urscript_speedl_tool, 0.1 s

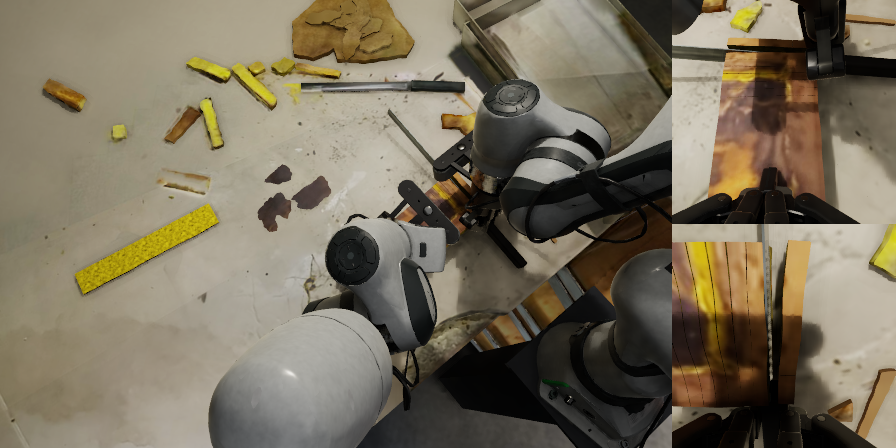R 289 913 296, 17 97 -18, 77 -2 63, 17. L 141 884 253, 36 88 31, 64 1 -77, 1. Camera 943, 0 95 31, 100 0 0

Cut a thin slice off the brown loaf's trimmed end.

speedl(in_tool([0.000, 0.000, 0.000, 0.00, 0.00, 0.00]), a=5) # right
rq_move(255) # right
speedl(in_tool([0.000, 0.000, 0.000, 0.00, 0.00, 0.00]), a=5) # left
rq_move(254) # left
